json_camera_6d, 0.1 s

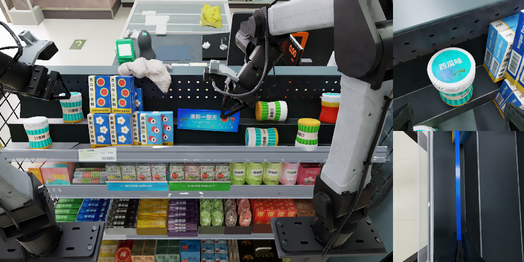R 71 -44 692, -50 74 45, 0 -52 86, 2. L -350 -94 674, 28 23 93, 93 17 -33, 77. Camera 551, 1 -71 -70
{"right": {"position": [0.071, -0.044, 0.692], "rotation": [-0.867, -0.427, -0.256, 0.003, -0.517, 0.856], "gripper": 0.002}, "left": {"position": [-0.350, -0.094, 0.674], "rotation": [0.238, -0.957, 0.168, 0.929, 0.174, -0.326], "gripper": 0.077}}

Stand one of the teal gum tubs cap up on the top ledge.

{"right": {"position": [0.071, -0.044, 0.692], "rotation": [-0.867, -0.427, -0.257, 0.002, -0.519, 0.855], "gripper": 0.000}, "left": {"position": [-0.357, -0.086, 0.682], "rotation": [0.206, -0.957, 0.205, 0.941, 0.135, -0.311], "gripper": 0.078}}
